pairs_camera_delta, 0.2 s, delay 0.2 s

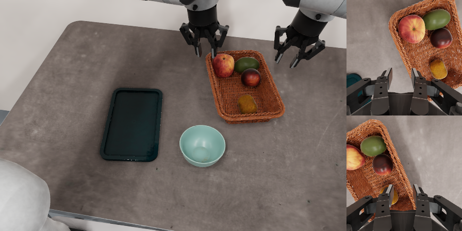R 321 -158 828, -15 60 79, 94 34 -9, 34. L 96 -187 849, 17 63 76, 93 16 -34, 34. Camera 713, 0 -62 -78

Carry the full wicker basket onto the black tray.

R: position x=-4 y=+5 z=+36 rotation rx=+1.1 ry=-9.6 rz=-8.2 grip=+1 | L: position x=+16 y=+9 z=+34 rotation rx=-1.3 ry=-7.4 rz=-10.5 grip=-1
